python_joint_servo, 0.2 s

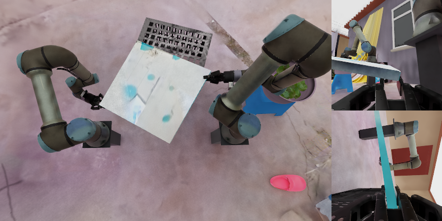R joints 49 -59 136 -95 -40 -71, 349 -267 400, 4 98 -18, 10 18 98, 22. L joints 107 -10 95 -61 -132 18, 229 434 236, -46 -83 31, -88 48 -1, 29. Camera -140 -5 1465, 25 0 -97, -2 -100 0
right.servo_j([0.848, -1.033, 2.379, -1.653, -0.703, -1.241])
right.gripper.move(0.022)
left.servo_j([1.873, -0.167, 1.652, -1.063, -2.298, 0.316])
left.gripper.move(0.029)

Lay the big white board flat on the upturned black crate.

right.servo_j([0.839, -1.039, 2.394, -1.660, -0.708, -1.244])
right.gripper.move(0.000)
left.servo_j([1.876, -0.139, 1.625, -1.058, -2.294, 0.316])
